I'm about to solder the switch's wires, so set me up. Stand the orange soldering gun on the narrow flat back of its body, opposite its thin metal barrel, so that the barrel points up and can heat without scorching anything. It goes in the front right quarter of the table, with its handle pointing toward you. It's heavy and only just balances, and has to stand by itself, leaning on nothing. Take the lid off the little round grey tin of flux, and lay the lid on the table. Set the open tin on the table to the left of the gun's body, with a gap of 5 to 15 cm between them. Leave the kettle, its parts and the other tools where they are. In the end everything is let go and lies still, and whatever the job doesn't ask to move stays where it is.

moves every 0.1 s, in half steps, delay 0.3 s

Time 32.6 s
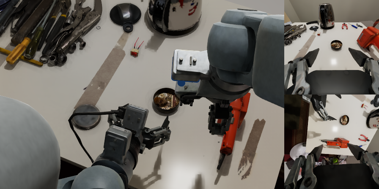C556 R534690365503597525509475596081e563561283 L503717386530541586594500467093e393704307

hold
hold
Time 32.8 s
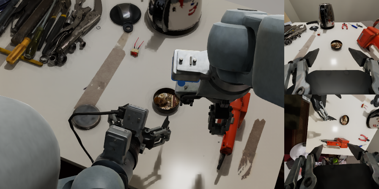C556 R534690365503597525509475596081e563561283 L503717386530541586594500467093e393704307

hold
hold
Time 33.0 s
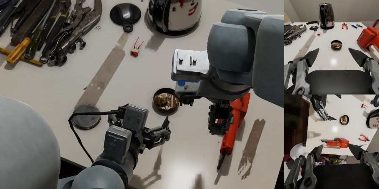C556 R534690365503597525509475596081e563561283 L503717386530541586594500467093e393704307

done
